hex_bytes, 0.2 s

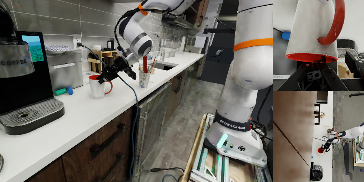R -173 245 667, -72 60 -35, 47 6 -88, 41. Camera 554, 4 40 92, 100 -9 0

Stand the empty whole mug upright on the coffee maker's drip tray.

8008018408008008008B3
